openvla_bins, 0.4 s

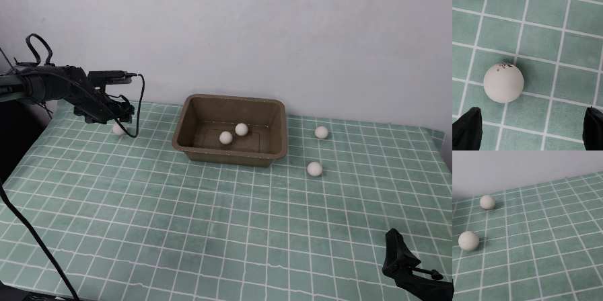R 326 159 374, 23 -53 81, 95 30 -8, 100. L -309 -90 658, -1 19 98, 100 -3 1, 64. Camera 558, 0 -62 -78

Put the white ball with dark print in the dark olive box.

128 128 128 128 128 128 255 120 132 138 127 127 126 162
